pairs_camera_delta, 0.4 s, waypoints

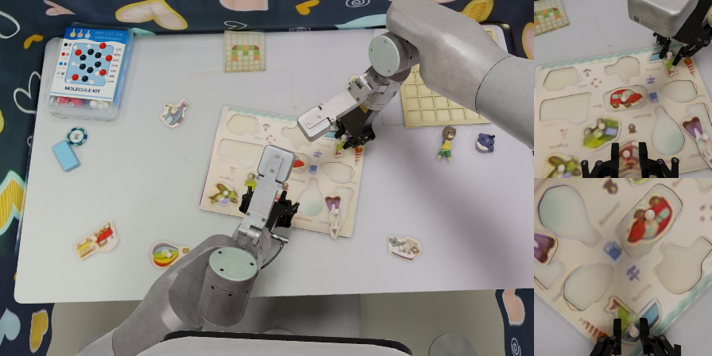R 152 -79 874, -18 43 88, -53 -80 28, 20. L 13 31 778, 24 -41 88, 94 32 -11, 22. Camera 839, -1 -28 -96

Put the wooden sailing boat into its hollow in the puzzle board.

R: position x=+0 y=-1 z=-24 rotation rx=-1.0 ry=-1.9 rz=+0.5 grip=+3 | L: grip=+1
